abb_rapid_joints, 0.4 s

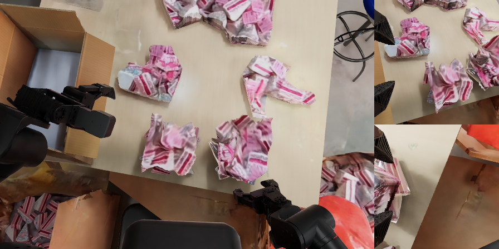R joints 19 -46 24 -117 128 -46 20, 247 -208 87, 35 21 -91, -36 93 8, 77. L joints -14 67 -19 -137 -15 30 -76, 390 217 390, 24 -30 -92, -90 29 -33, 60. Camera 166 -7 1273, 22 2 -98, 8 -100 0
T_ROB_R: MoveAbsJ [18.7,-45.9,24.3,-116.9,128.3,-45.7,20.4], vmax, fine, tool0;
T_ROB_R: g_MoveTo 77.0;
T_ROB_L: MoveAbsJ [-13.6,66.7,-18.9,-137.1,-15.4,30.3,-76.3], vmax, fine, tool0;
T_ROB_L: g_MoveTo 60.2;

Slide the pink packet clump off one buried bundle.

T_ROB_R: MoveAbsJ [7.2,-38.2,28.1,-111.4,129.4,-51.2,21.3], vmax, fine, tool0;
T_ROB_R: g_MoveTo 76.0;
T_ROB_L: g_MoveTo 59.6;
